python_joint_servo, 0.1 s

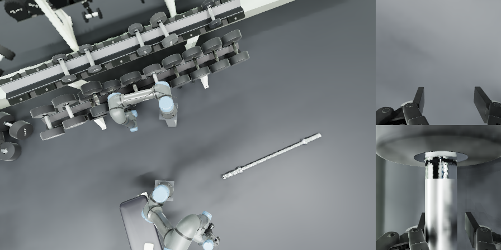R joints -75 -185 -90 2 45 169, 557 -534 46, 16 -69 -70, -37 62 -69, 47. L joints 62 -125 -125 -19 100 7, -388 653 381, -10 -14 -98, 58 80 -17, 62. Camera -195 158 2266, 1 -21 -98, -100 -3 0
right.servo_j([-1.312, -3.223, -1.562, 0.036, 0.779, 2.954])
right.gripper.move(0.047)
left.servo_j([1.081, -2.187, -2.174, -0.330, 1.745, 0.125])
left.gripper.move(0.062)

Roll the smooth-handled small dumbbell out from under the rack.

right.servo_j([-1.300, -3.210, -1.587, 0.041, 0.800, 2.969])
right.gripper.move(0.046)
